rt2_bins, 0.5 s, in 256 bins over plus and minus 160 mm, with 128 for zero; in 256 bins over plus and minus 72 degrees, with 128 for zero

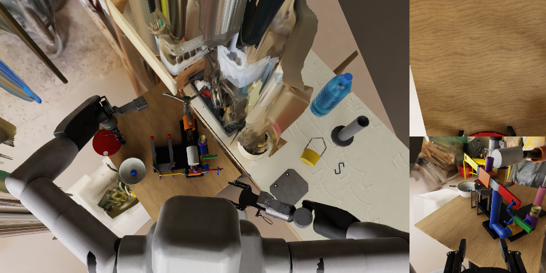R 202 -89 71, 33 91 -26, 94 -34 0, 52. L 438 349 -40, 0 0 -100, -84 -55 0, 67. Camera 46 10 1223, 30 -1 -95, 3 -100 1

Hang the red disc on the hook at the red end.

0 128 128 128 128 128 128 67 129 129 131 128 128 128 15
